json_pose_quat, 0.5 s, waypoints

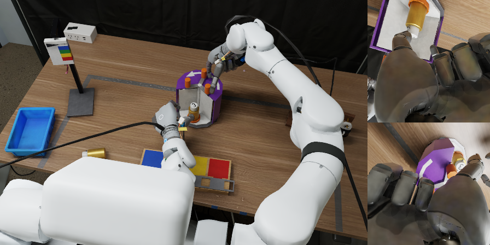R 652 -72 195, -32 1 -95, -94 -16 31, 93, tips -35 -103 244, -33 -216 245, -3 -139 141, 17 -141 135, 35 -148 125. L 565 24 116, 57 -30 -76, 49 87 3, 45, tips -64 138 225, -62 193 226, -30 149 127, -9 151 124, 10 157 116. Camera -168 -104 1093, 58 10 -81, 17 -98 0
{"right": {"position": [0.652, -0.072, 0.195], "rotation": [0.101, 0.751, -0.640, -0.127], "gripper": 0.093, "thumb": [-0.035, -0.103, 0.244], "index": [-0.033, -0.216, 0.245], "middle": [-0.003, -0.139, 0.141], "ring": [0.017, -0.141, 0.135], "little": [0.035, -0.148, 0.125]}, "left": {"position": [0.565, 0.024, 0.116], "rotation": [0.338, 0.245, 0.906, -0.076], "gripper": 0.045, "thumb": [-0.064, 0.138, 0.225], "index": [-0.062, 0.193, 0.226], "middle": [-0.030, 0.149, 0.127], "ring": [-0.009, 0.151, 0.124], "little": [0.010, 0.157, 0.116]}}

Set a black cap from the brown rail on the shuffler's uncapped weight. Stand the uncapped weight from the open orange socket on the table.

{"right": {"position": [0.651, -0.077, 0.236], "rotation": [0.098, 0.750, -0.642, -0.126], "gripper": 0.095}, "left": {"position": [0.565, 0.024, 0.115], "rotation": [0.337, 0.245, 0.906, -0.076], "gripper": 0.048, "thumb": [-0.064, 0.138, 0.224], "index": [-0.062, 0.194, 0.226]}}
